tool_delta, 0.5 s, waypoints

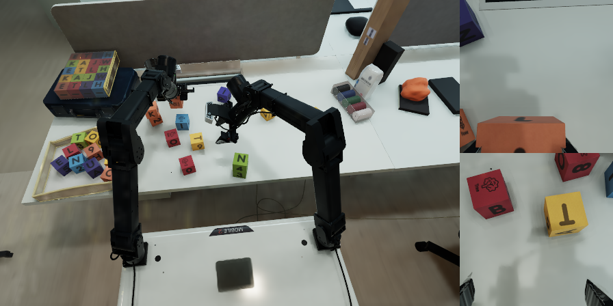R -54 708 555, -61 79 -3, -4 1 100, 77. L -231 710 743, -1 82 58, 100 0 2, 43. Camera 843, -2 83 55, 100 2 0

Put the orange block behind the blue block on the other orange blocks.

R512554563512510486501 L498460440534501455457
